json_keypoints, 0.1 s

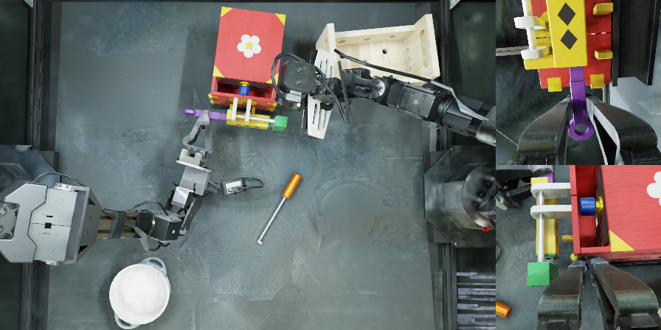R 181 -70 125, 9 70 -71, 99 -14 -1, 0. L 148 71 91, 95 -31 1, 1 0 -100, 13. Camera 3 4 952, 7 -2 -100, 0 -100 2
{"right": {"points": [169.6, -154.4, 209.5, 170.8, -68.9, 124.8, 190.6, -71.7, 124.6]}, "left": {"points": [34.2, 107.6, 90.2, 148.6, 70.9, 74.7, 148.3, 70.8, 108.0]}}

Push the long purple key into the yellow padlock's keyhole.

{"right": {"points": [169.4, -154.6, 209.5, 170.8, -69.1, 124.7, 190.6, -71.8, 124.6]}, "left": {"points": [33.6, 98.8, 91.2, 147.5, 61.1, 81.5, 147.5, 61.0, 101.5]}}
